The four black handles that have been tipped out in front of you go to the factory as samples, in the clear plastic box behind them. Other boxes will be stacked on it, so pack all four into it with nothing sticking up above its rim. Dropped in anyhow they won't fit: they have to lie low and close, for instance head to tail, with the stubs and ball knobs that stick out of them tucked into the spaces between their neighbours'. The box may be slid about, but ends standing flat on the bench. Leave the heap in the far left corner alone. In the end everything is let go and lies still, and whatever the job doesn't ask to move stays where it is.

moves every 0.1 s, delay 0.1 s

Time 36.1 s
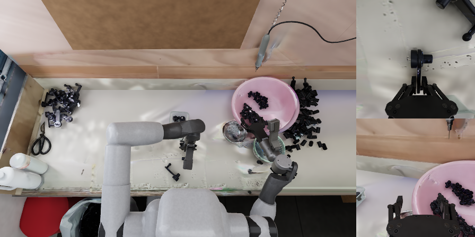C567 R589733347473526592596502528072e588757221 L516778315495600492401496512006e454671299

L501500499500500500494
L500500499500500500494
L500500500500500500494
L500488500
L500476500
L500459503502496498494
L500450504503492497494
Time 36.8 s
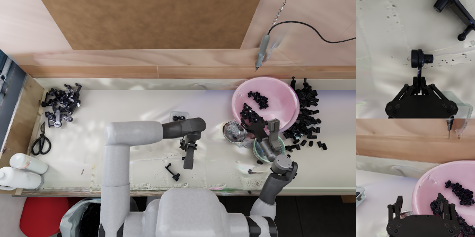C567 R589733347473526592596502528072e588757221 L516772314495600492401496511006e453668298

L495461517504488495494
L490477529505486494494
L489489524503489496494
L489496525502491497494
L488501531503490497494e493499499
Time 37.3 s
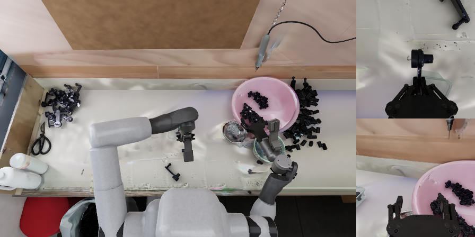C567 R589733347473526592596502528072e588757221 L514759322504600497400503493006e444661295

L485503535503488497494e493500499
L488502524502492498494
L491501521502494498494
L492502519502494498494
L491502518502494499494
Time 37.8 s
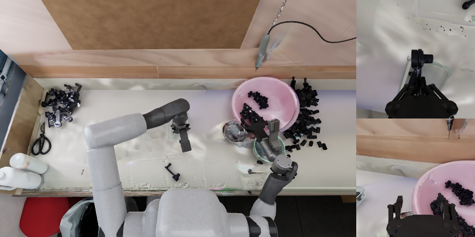C567 R589733347473526592596502528072e588757221 L509760335508600502403509479006e441662295

L493501514502495499494
L495501512501496499494
L495501510501497499494
L495501509501497499494
L495501508501497499494
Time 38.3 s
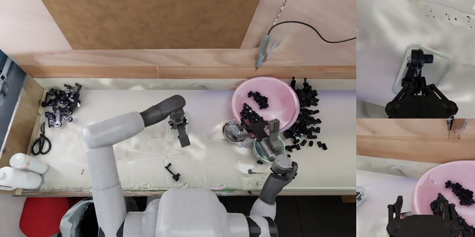C567 R589733347473526592596502528072e588757221 L506760341510599505404511473006e440663295

L496501508501497500494
L496501508501497500494
L497501506
L498501503
hold
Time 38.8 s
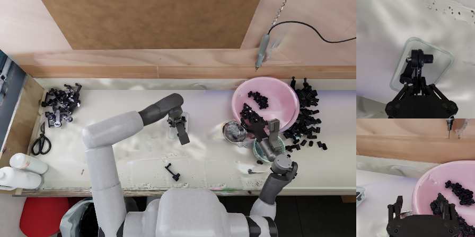C567 R589733347473526592596502528072e588757221 L505760344511599506406512469006e439664295

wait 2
L499509501502501500494
L499517502504502500494
L498519499503502500494
L498515499
L498512499501501500494
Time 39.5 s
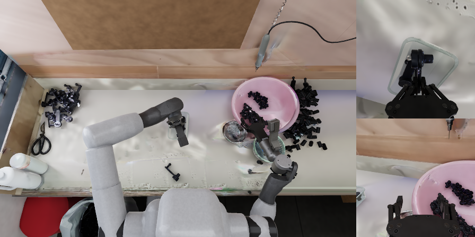C567 R589733347473526592596502528072e588757221 L505766345511599511405514472006e439665296

L499510500
L499508499e496510502
L500506500e495509502
L501506499
L500506500
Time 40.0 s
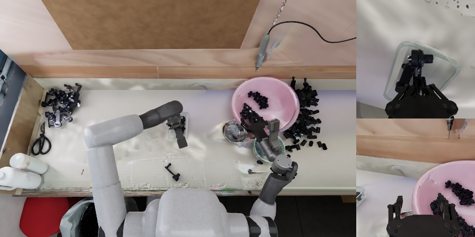C567 R589733347473526592596502528072e588757221 L504770345511599511405513473006e438668297

L500506500
L500504500501500500514
L500501500501500500513
L500500499500500500510
hold
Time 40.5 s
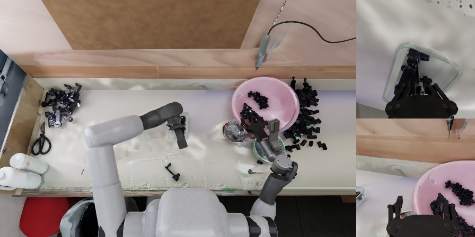C567 R589733347473526592596502528072e588757221 L505772345511599512405514473018e438669297

hold
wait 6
L499491499
L498481498
L498470498499500501500
L498464497498501502500
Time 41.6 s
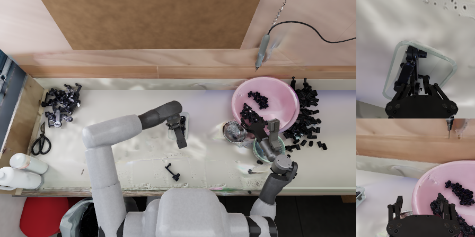C567 R589733347473526592596502528072e588757221 L503766344510599510405512472018e439667296

L500464499494501506500
L500467501490500510500
L504481503494500507500
L504493504
hold
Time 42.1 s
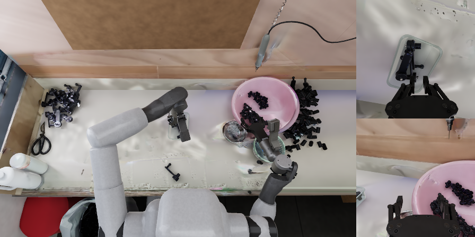C567 R589733347473526592596502528072e588757221 L503754343500600500404500472018e443663296

hold
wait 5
L498502485500496499500
L496504471499492498500
L494503463499492498500
L495502477499495499500e493483491
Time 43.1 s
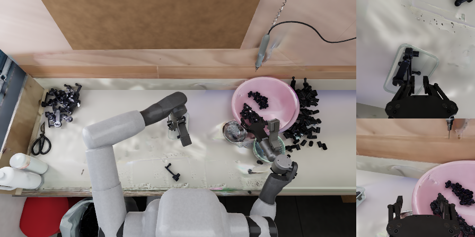C567 R589733347473526592596502528072e588757221 L502755336501600499406501465018e440661294

L495502476499495499500e495482490
L492502472500492500500
L493503463499491499500
L495501477500494500500
L495502476500494499500
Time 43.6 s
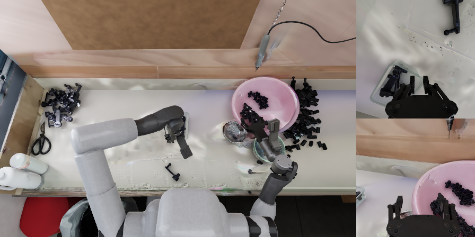C567 R589733347473526592596502528072e588757221 L500757320503600498412502453018e434654289

L495503470500492498500
L493504463499491499500
L496501477499495499500
L496501477500495499500
L495502471500492498500
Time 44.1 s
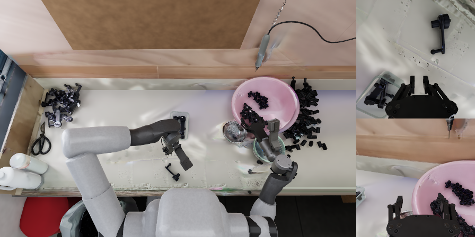C567 R589733347473526592596502528072e588757221 L498759307506600498419503441018e428653286

L495503464499492498500e481506495
L497502476500494499500e485507497
L498502479500495499500
L498501481500495499500
L498501482500496499500
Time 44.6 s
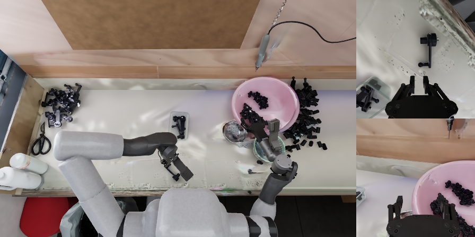C567 R589733347473526592596502528072e588757221 L496760295507600498426504433018e422654284

L499501487500497499500
L498501489500498499500
L499500491500498499500
L499500492500498499500
L499500493500498499500
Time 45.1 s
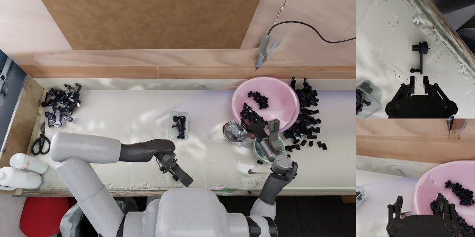C567 R589733347473526592596502528072e588757221 L495760289508600498429505429018e420655284

L499501493
L499501493500498499500
L500500495
L500499498
hold
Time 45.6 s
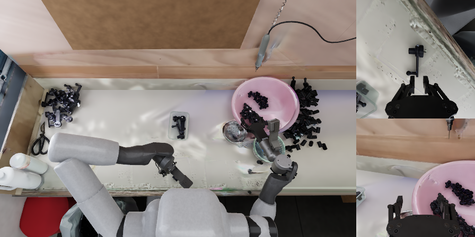C567 R589733347473526592596502528072e588757221 L494761286509600498431505427018e419656283

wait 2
L502514500
L503525500501499501500
L500522497
L501518498
L501518500
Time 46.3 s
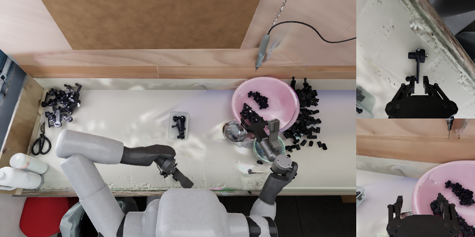C567 R589733347473526592596502528072e588757221 L495768286509600499432505427018e421659287

L500518498
L500514499
L500511500e500512505
L500507500e498509503
L501505498
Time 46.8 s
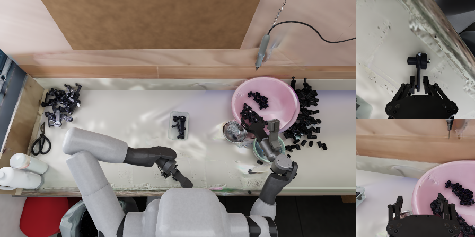C567 R589733347473526592596502528072e588757221 L496775285509600499432505427018e423664290

L501506500
L501508501
L500508500
L500507500
L500504500
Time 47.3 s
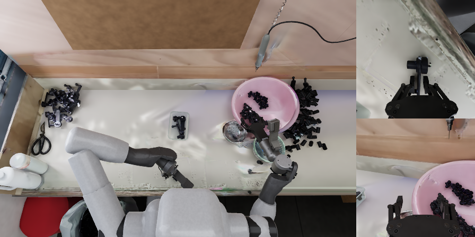C567 R589733347473526592596502528072e588757221 L496777285509600499432505427018e424666291

hold
hold
hold
L499500501500500500482
L499500501500500500482
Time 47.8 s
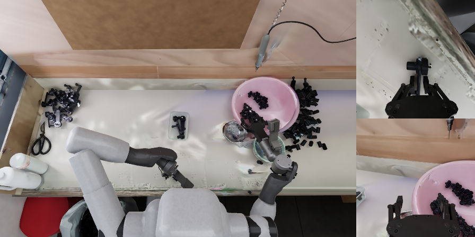C567 R589733347473526592596502528072e588757221 L496778285509600499432505427009e424667292

L500500500500500500491
L500500500500500500494
L500500500500500500494
L500500500500500500494
L500489500
L500478500
L501463502501503500494
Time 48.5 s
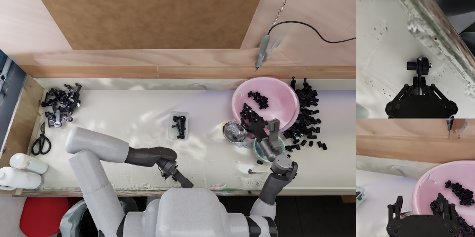C567 R589733347473526592596502528072e588757221 L496774285508600498432504427006e424664290

L501454502501506501494
L502458513502510503494
L503467524503513504494e507481492
L503483534503512504494e511492501
L504494537502510504494
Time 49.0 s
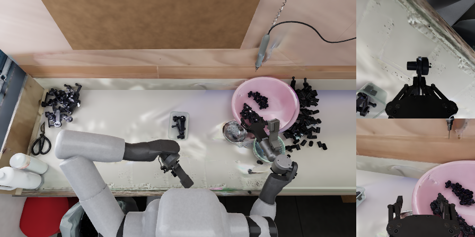C567 R589733347473526592596502528072e588757221 L496758291503600498421501438006e424654285

L502500535501508504494
L502502535501508504494
L502502536502509503494
L502502536502509503494
L501502535501509504494
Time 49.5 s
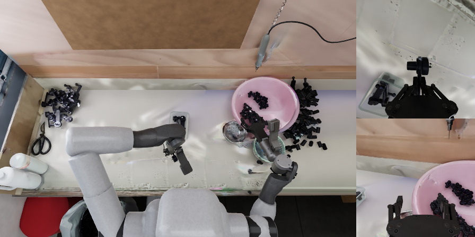C567 R589733347473526592596502528072e588757221 L497758311496600502411498454006e432654289

L502503536502509504494
L502503535502509503494e522498505
L502502535502509503494e522499504
L501501537503508504494
L502501534502508503494
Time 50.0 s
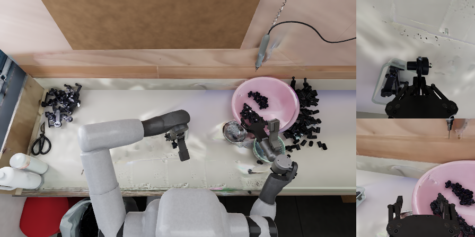C567 R589733347473526592596502528072e588757221 L498759329491599507405493470006e441655291

L501502520501505502494
L501502516501504501494
L501502516501505502494
L501501516501504502494
L502501512501503501494
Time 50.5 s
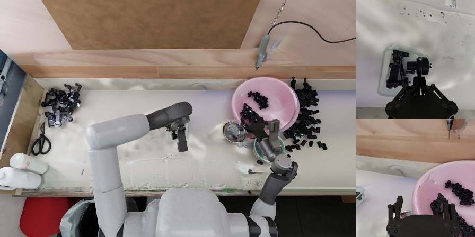C567 R589733347473526592596502528072e588757221 L498759338489599510403491478006e445657293

L501501510501502501494
L501502508500502501494
L501501507500502500494
L501501507500502500494
L501501507501502501494
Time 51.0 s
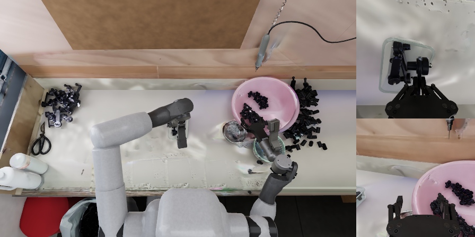C567 R589733347473526592596502528072e588757221 L498759343488599511402490481006e447659294

L501501506501502501494
L501501503
hold
hold
hold
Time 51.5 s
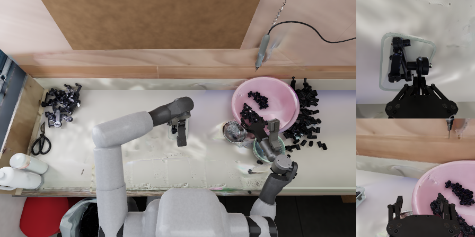C567 R589733347473526592596502528072e588757221 L499759345487598512402489483006e449660295

hold
L501511500
L501520500
L499521498
L499516499
L500513500e497513504
L500511500e496513504
